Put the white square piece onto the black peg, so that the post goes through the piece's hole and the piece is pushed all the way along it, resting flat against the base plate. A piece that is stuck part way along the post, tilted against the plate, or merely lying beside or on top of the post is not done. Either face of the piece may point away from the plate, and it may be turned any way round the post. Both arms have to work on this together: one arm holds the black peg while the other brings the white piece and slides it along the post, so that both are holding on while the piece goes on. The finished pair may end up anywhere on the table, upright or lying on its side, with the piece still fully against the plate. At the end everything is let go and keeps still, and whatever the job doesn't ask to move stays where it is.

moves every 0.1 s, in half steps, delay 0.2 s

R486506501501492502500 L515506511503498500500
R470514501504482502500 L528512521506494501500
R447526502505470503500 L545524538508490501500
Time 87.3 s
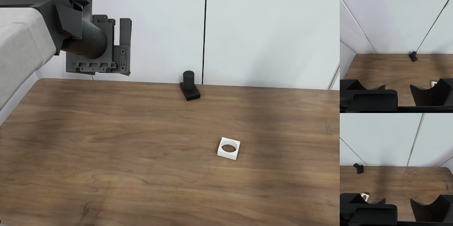C544 R588580351510567574599499488074 L464578368509565576599500488074

R429542502507458505500 L556542549508486501500
R440540500504464505500 L539548541503484500500
R440544503504462505500 L536556540504480502500
R434542505507458505500 L539552543508478501500
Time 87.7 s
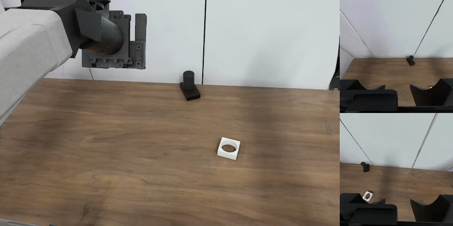C544 R582582352500564577600501499074 L472578373509560579599500488074

R443534503505464503500 L531542537508482501500
R439540501507460505500 L539550538508482501500
R437542503509458505500 L539552541508480501500
R448540499508464504500 L529546535507482502500
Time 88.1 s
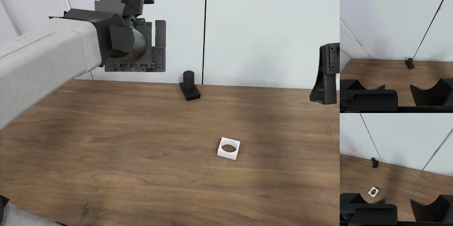C544 R574587352485562577599504516074 L479583378505557582600501494074

R441546497505460503500 L538554536507482502500
R438546500508456504500 L539558538508480501500
R449540501508464504500 L530550530508482501500
R443552497507460505500 L535560530507484502500
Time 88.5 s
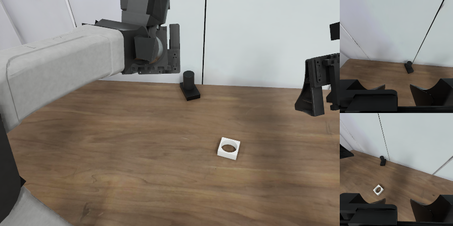C544 R567592353471559576595505532074 L486588384499553585600502500074

R440558500507456505500 L535562533508480501500
R449554498504462505500 L529552528508484501500
R445562496503460503500 L535558530508484501500
R442560496505456503500 L538556533511482501500
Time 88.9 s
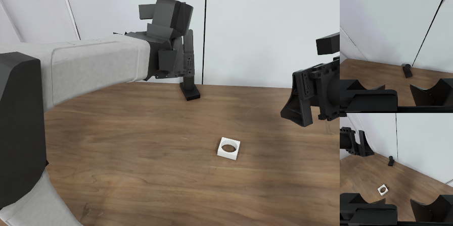C544 R560597353457554572587505548074 L493594389494549587600502505074

R449552495505464503500 L530548530510484500500
R448562494505460503500 L535556530508484501500
R447564492507456505500 L539548538513482500500
R455554493507464505500 L532532536514484499500
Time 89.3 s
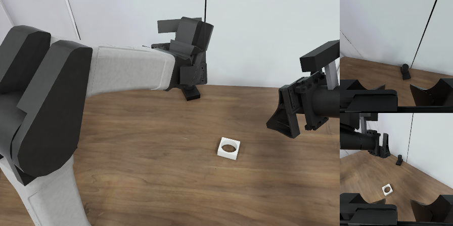C544 R553604354445551566578505562074 L499603393489546588599503510074

R453562490507460505500 L535542536514484499500
R450562490507458505500 L532548536514484499500
R457554492507462505500 L527538532514484499500
R459558488505464503500 L524546529513486500500
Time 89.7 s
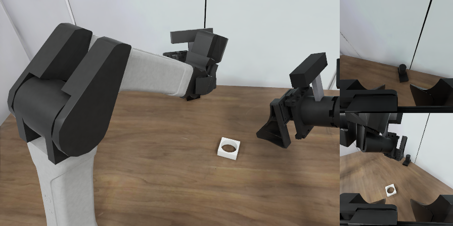C544 R548610354433548557567504574074 L505610398484542589599503516074

R464550485507466505500 L518542524512488498500
R464550488505466503500 L517540527512488498500
R469550484503470503500 L515538524512488498500
R473542483503474503500 L511534517510490500500
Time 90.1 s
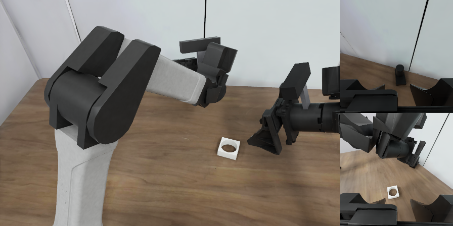C544 R543617355425545548554502584074 L509616402479537591598502521074

R476532486504478505500 L507530512507492499500
R480528488503480503500 L506526511507492499500
R481528487500482503500 L503526510504492499500
R483528488500482503500 L503528510504494499500
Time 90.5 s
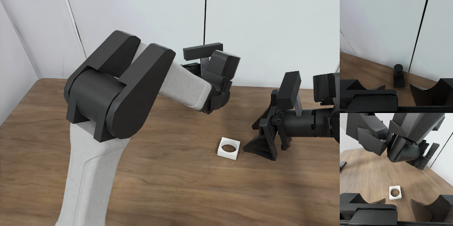C544 R540621355420543541546501589074 L510620405477534591597501524074

R482526491500484503500 L504532507503494500500
R484522493503484503500 L501532504
R485514494501488502500 L500528503
R488510495501490502500 L500522500
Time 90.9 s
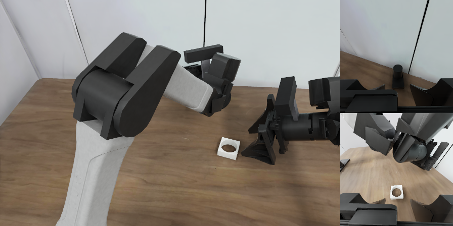C544 R539625354417542536541501591074 L510622406475532592596500526074

R491506495500492503500 L500518500
R491510492498494501500 L500518500
R491512492497494503500 L500520500
R494512492 L500518497
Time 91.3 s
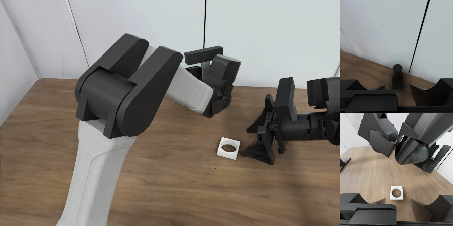C544 R538625355416541535538499592074 L511623407474531592596500527074

R495508494 L500512497
R497502497 L500504497
hold
hold
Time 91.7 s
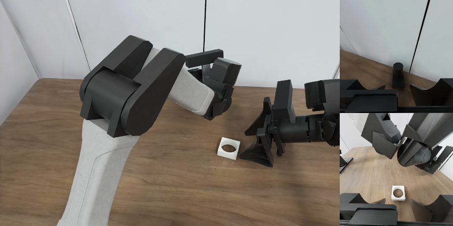C544 R537626354415541533536501593074 L510625407473531591596500528074

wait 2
R492500512503504500500 L500504510
R482500525503506500500 L501510520
R471508531504506502500 L501518530
R471516531503508500500 L496526532501502502500
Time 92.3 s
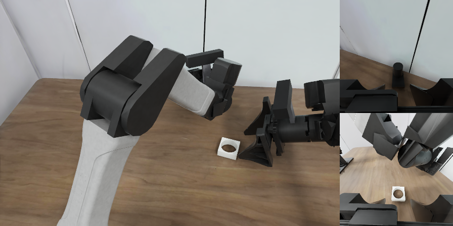C544 R536626354414540532535500594074 L511625407473531591596500528074

R480514532504510499500 L493526529
R488514526503508497500 L489522525
R492514522502508499500 L491516523
R494516515499506498500 L495508519
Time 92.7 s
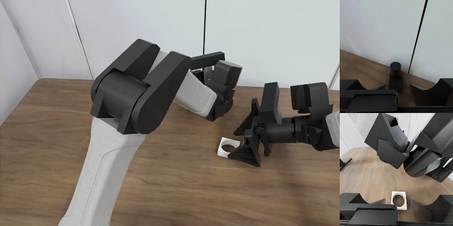C544 R531629356414539532534499594074 L512629410473531591596500529074

R497514513499506498500 L498506517
R499512508497506497494 L496510514499502498490
R502514506497506497494 L496512511497502500490
R504512505497506497500 L494512508
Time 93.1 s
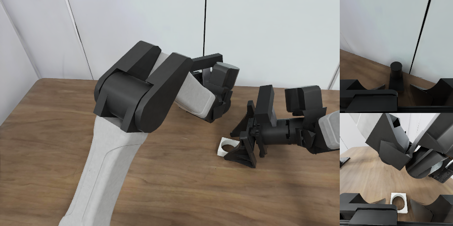C544 R529631357414539532534499594072 L511631411472530591596500529071

R505516503497506497500 L492514506
R507516502495506497500 L491516505
R507516502495506497500 L491516505
R507514499495506497500 L491514505
